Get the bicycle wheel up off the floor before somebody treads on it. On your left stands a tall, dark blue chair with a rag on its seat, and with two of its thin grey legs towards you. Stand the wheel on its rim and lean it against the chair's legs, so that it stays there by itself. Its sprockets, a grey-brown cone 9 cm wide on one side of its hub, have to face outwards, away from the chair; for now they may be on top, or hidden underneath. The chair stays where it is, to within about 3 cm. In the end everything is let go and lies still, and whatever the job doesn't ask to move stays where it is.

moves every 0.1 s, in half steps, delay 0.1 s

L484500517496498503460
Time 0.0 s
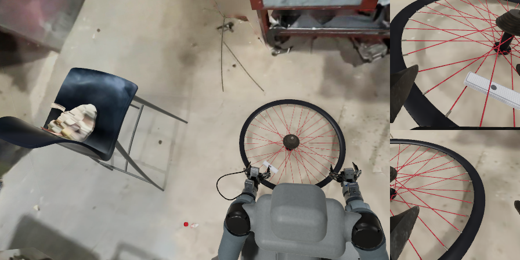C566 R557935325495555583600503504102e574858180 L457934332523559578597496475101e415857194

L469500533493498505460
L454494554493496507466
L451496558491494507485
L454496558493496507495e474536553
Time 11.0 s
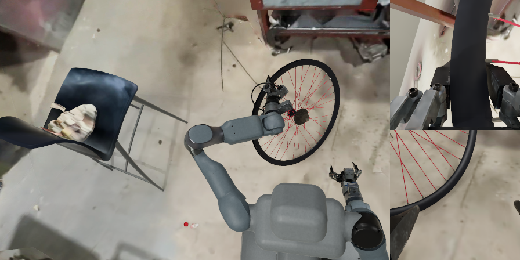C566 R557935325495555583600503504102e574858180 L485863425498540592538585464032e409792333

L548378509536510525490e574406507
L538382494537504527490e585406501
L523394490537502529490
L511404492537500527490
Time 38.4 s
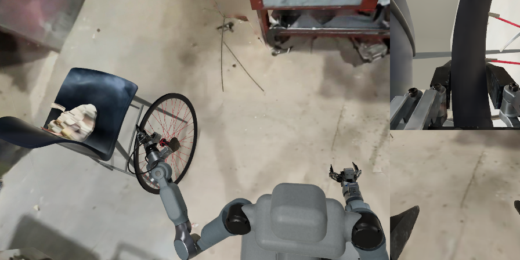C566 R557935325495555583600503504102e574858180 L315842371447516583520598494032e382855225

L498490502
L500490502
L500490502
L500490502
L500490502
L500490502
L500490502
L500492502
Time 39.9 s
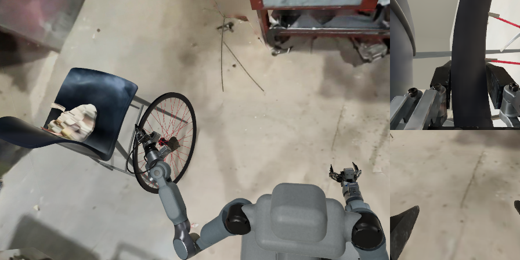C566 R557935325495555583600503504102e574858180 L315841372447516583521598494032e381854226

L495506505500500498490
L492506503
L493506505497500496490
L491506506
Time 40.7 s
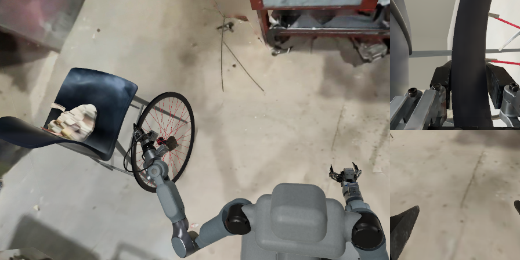C566 R557935325495555583600503504102e574858180 L311842373447518583523597493032e380853228

L500500500
L500500500
hold
hold
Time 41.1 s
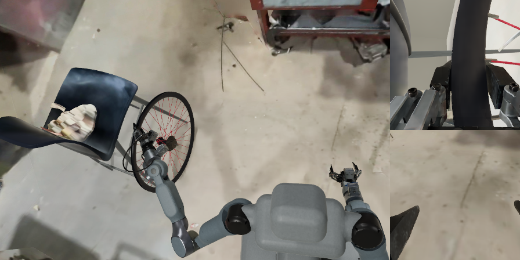C566 R557935325495555583600503504102e574858180 L311842374448519583523597493032e380853229

hold
L510498496
L519496493
L535492488
L542492485
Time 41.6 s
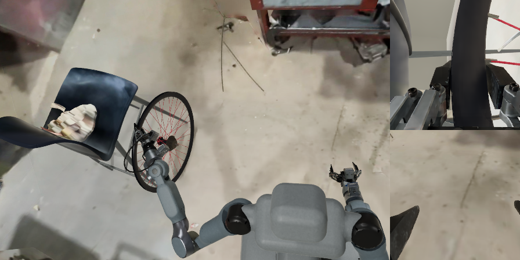C566 R557935325495555583600503504102e574858180 L313842373447519583524597493032e380854228

L548494486
L546496487
L531500491
L521508493
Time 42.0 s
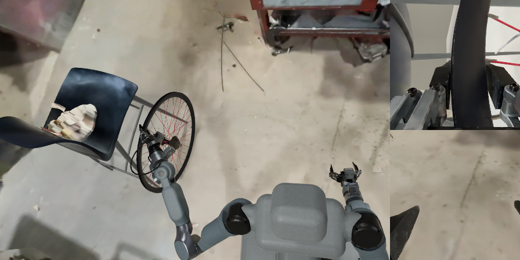C566 R557935325495555583600503504102e574858180 L322841370447519583524597493032e383855224

L515514494
L517520495
L516520497
L512526498
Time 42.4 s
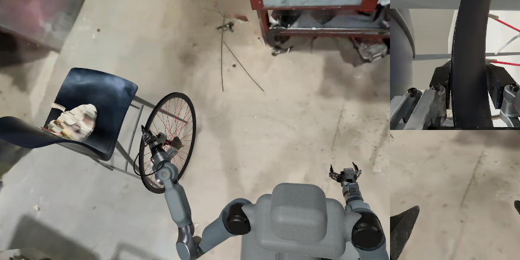C566 R557935325495555583600503504102e574858180 L324841369447517583523597494033e384856223

L508532499
L508538499
L506544497
L506544497495502497490
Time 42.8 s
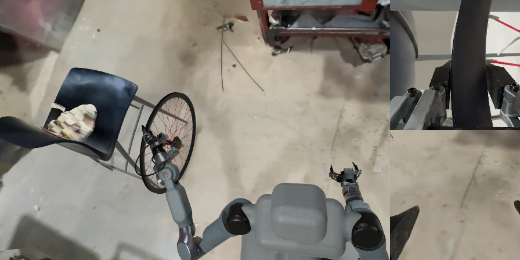C566 R557935325495555583600503504102e574858180 L325841369447515583521598496033e385856222

L506544497493502495490
L504544497493500493490
L504546497493500493490
L504544497493500493490
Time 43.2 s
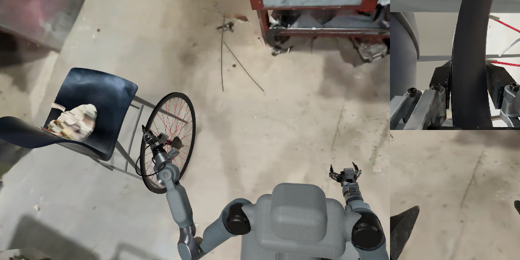C566 R557935325495555583600503504102e574858180 L325841369447514584520598497033e386857222

L506544497493500493490
L506544497493500493490
L506544497491502495490
L506544499491502495490
L506546497493500493490
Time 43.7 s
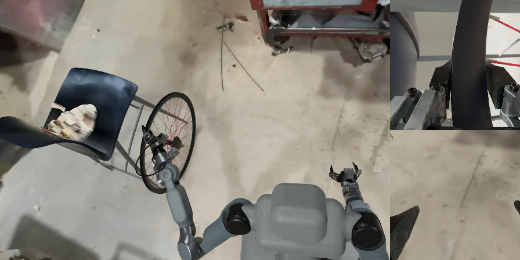C566 R557935325495555583600503504102e574858180 L325841369447514584520598497033e386857222

L503546495493500493490
L504544497493500493490
L506544497491500493490
L506544497491500493490
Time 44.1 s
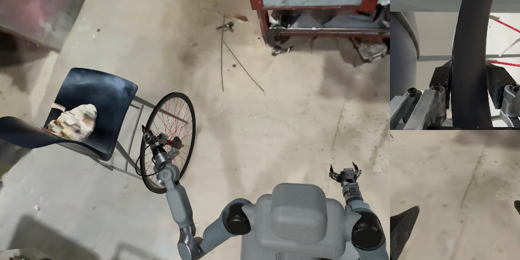C566 R557935325495555583600503504102e574858180 L325841369447514584520598497033e386857222

L506544497493502495490
L506544497493502495490
L503546495493500493490
L503546495493500493490
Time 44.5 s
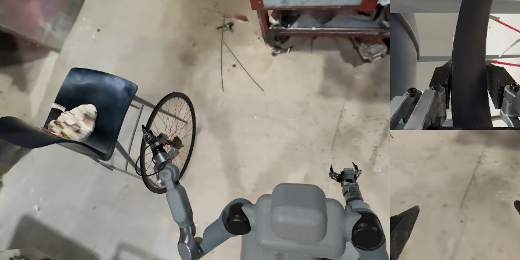C566 R557935325495555583600503504102e574858180 L325841369447514584520598497033e386857222

L503544495491500493490
L504544497491500493490
L506544497493500495490
L506544497493500495490
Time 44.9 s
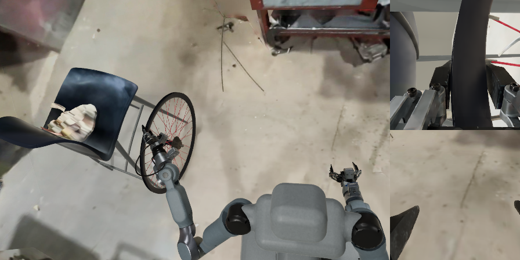C566 R557935325495555583600503504102e574858180 L325841369447514584521598497033e386857222

L506544497493500493490
L506544497491500493490
L506544497491502493490
L506544497493502495490
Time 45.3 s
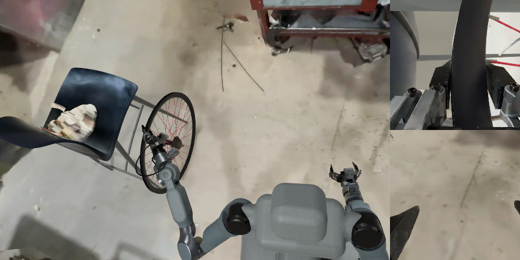C566 R557935325495555583600503504102e574858180 L325841369447514584521598497033e386857222

L504544497493500495490
L503544495493500493490
L504546497493500493490
L506544497493500493490
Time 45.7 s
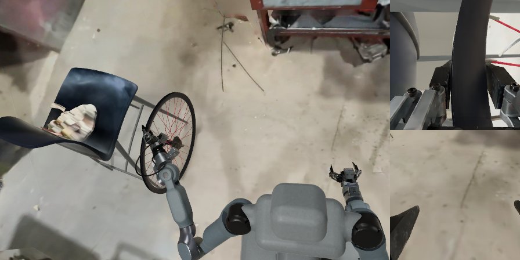C566 R557935325495555583600503504102e574858180 L325841369447514584520598497033e386857222

L506536497493500495490
L506526497493500495490
L508510497495502497490
L508492497498502498490
L510476496500500502490
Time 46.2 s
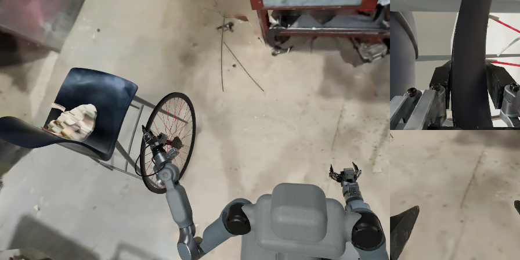C566 R557935325495555583600503504102e574858180 L325841369447515584522598496033e385857222

L514458496503500506490
L527454494504502514490
L539462488503502516490
L546480483503500516490
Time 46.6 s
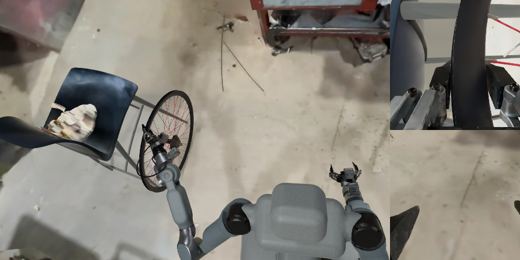C566 R557935325495555583600503504102e574858180 L328835368447512584517599497032e386856221

L552490482503502518490
L554498485503502516490
L554504485502502514490e530514475
L552512486501502508490e533518479
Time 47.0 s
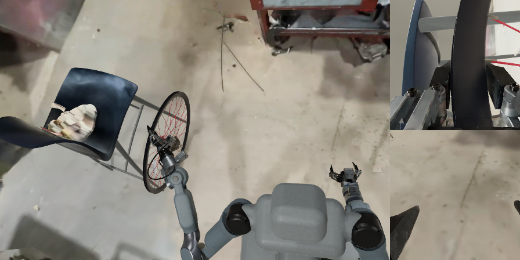C566 R557935325495555583600503504102e574858180 L337833364446504584506600499032e390857215

L549514488
L533520493
L520526497
L510524498
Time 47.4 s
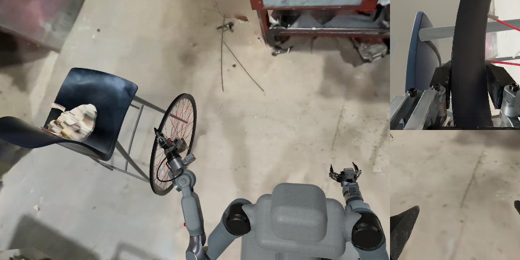C566 R557935325495555583600503504102e574858180 L344836362447502585504600499032e395859212

L504524497
L500520498498500502490e516516499
L500524498e516516501
L500516498
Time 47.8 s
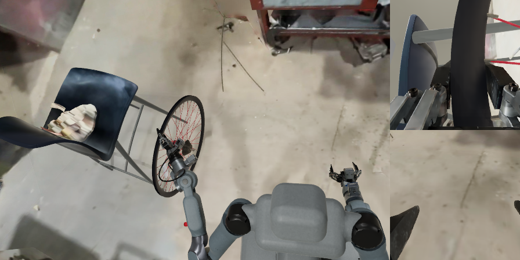C566 R557935325495555583600503504102e574858180 L345840362447503585503600499031e397861211

L502518498498500498490
L504524499
L502528498
L502534498495498497490
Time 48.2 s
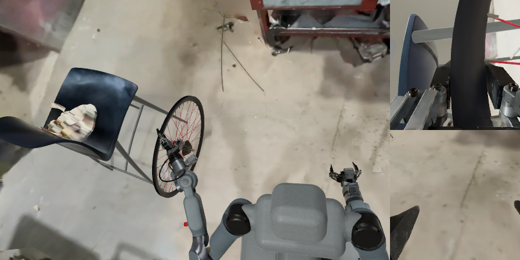C566 R557935325495555583600503504102e574858180 L345840362447502585502600499031e397861211

L502536500493498495490
L504536499493500495490
L504536499493502495490e512508498
L504536497493500495490e512508498
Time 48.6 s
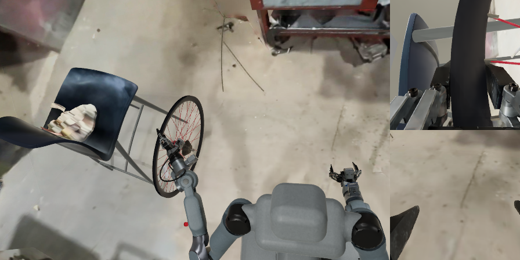C566 R557935325495555583600503504102e574858180 L345840362447501585502600499031e398862212

L499536496495498495490
L502536498495500495490
L502536500493500495490
L502536500493500495490
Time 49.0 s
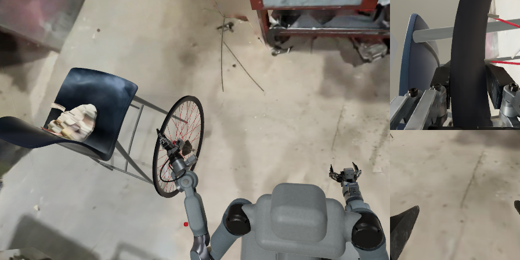C566 R557935325495555583600503504102e574858180 L345840362447501585502600500032e399863212

L502536498493500495490
L502536498493500495490
L502536498493500495490
L502536498493500495490
L502536498493500495490
L502536498493500495490
L502534498495500495490
L490532502495500493490
L481530505493500491490
L457528513492500487490
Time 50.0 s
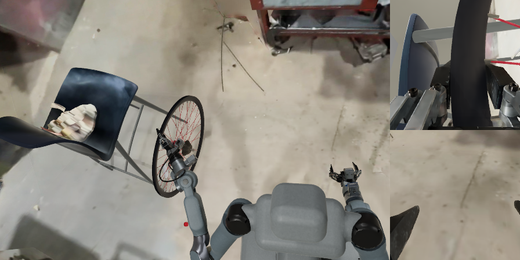C566 R557935325495555583600503504102e574858180 L344840363447502585502600499032e398863213

L440526518492498485490
L428528519493498483490
L430528519494500485490
L447528512494498489490
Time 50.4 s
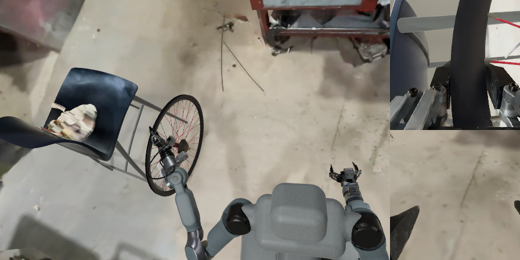C566 R557935325495555583600503504102e574858180 L333841367448509585511599497032e392862218

L457528509494498489490
L459528511494500489490
L463528510494500491490
L471528509494498491490
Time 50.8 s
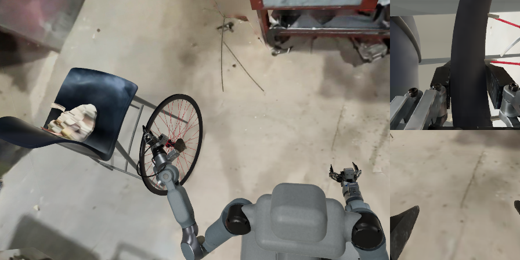C566 R557935325495555583600503504102e574858180 L324842369449513585516599495031e388861223

L483526505495498493490
L486524504495500495490
L486524504495502495490
L486526502495500495490
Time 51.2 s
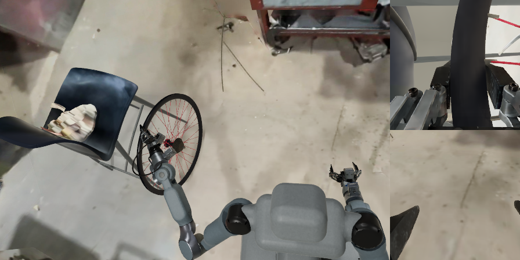C566 R557935325495555583600503504102e574858180 L320843371449515585519598494031e386860225

L486524502495500495490
L486524504495500495490
L486524504495500495490
L490524502495500495490
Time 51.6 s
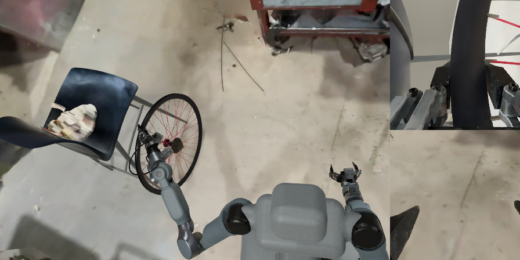C566 R557935325495555583600503504102e574858180 L317844372449517584521598493031e385859227

L496522501
L500522500
L502522500
L504520499
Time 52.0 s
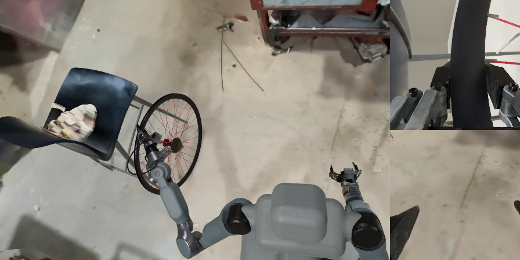C566 R557935325495555583600503504102e574858180 L316844372449518584522597493031e384859228

L504520499
L504520499
L504520499
L504520499
L500522500
L494522503
L500500500500500500490
L500500500
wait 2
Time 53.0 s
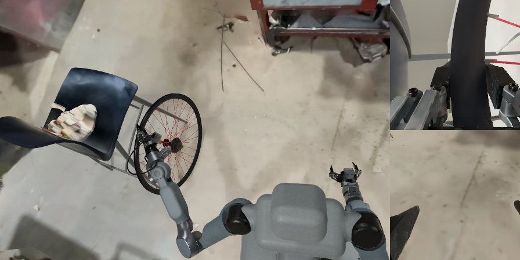C566 R557935325495555583600503504102e574858180 L315844372449518584522597493031e384859228

hold
L496504503
L492504503
L490504504500500498490
L490506504
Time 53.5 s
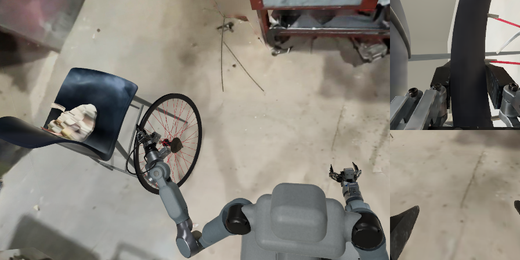C566 R557935325495555583600503504102e574858180 L314844372449518584522597493031e384858228

L490506504499500496490
L490506504
L492504503
L492504503498500498490
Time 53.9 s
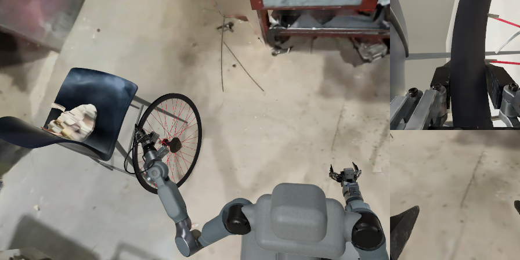C566 R557935325495555583600503504102e574858180 L312845373449519584523597492031e383858230

L490506504
L490506504499500496490
L490506502
L500500500500500500490
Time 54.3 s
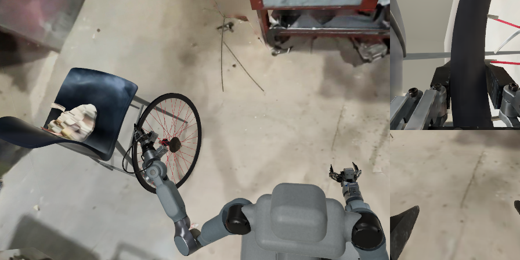C566 R557935325495555583600503504102e574858180 L311845374450520584525597492031e382857231

hold
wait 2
L500500498500500500539
L500500498500500500539
L500500498500500500534
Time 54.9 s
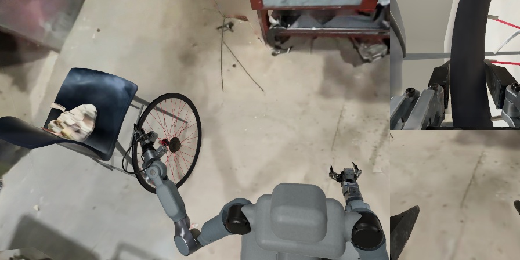C566 R557935325495555583600503504102e574858180 L311845374450520584525596491044e382857231

L500500498500500500516
hold
hold
hold
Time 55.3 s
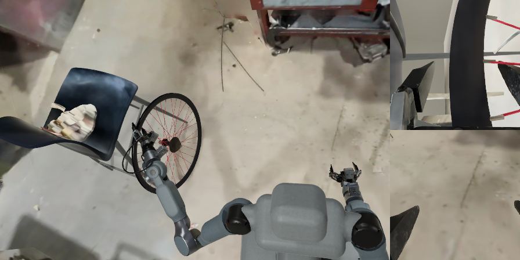C566 R557935325495555583600503504102e574858180 L311845374450520584525597491069e382858230

hold
L509494482
L519490467
L529484451
L535480442
L531482453
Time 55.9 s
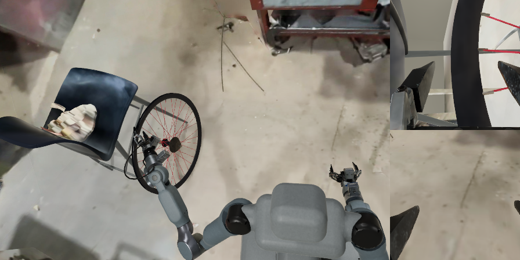C566 R557935325495555583600503504102e574858180 L315844366450521584525596491069e386859224

L531482455
L536480446
L529482453
L528480461
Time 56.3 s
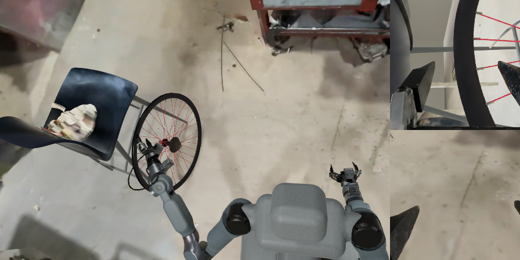C566 R557935325495555583600503504102e574858180 L321841355450521584525596491069e393861216

L526484461
L523486464
L516488475
L513490482
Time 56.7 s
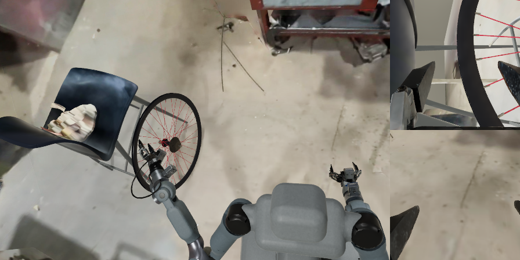C566 R557935325495555583600503504102e574858180 L326838348450520584525596491069e398861210

L512492484
L510494484
L508494487
L508494489
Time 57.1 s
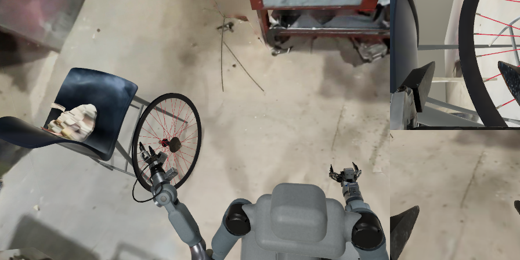C566 R557935325495555583600503504102e574858180 L328837344450520584525597491069e401861208

L508494489
L508494489
L505496491
L503498495
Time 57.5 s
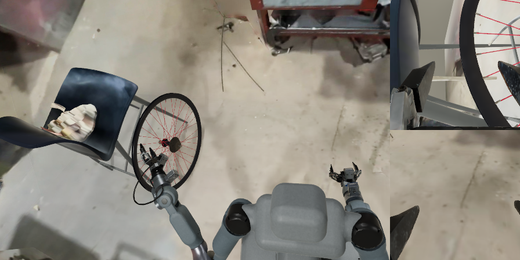C566 R557935325495555583600503504102e574858180 L330836342450520584525597491069e403861206

hold
hold
hold
hold
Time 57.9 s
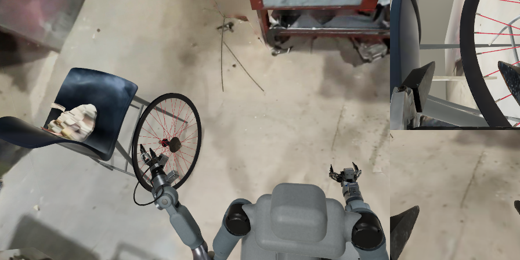C566 R557935325495555583600503504102e574858180 L330836342450520584525597491069e403861206

hold
hold
hold
hold
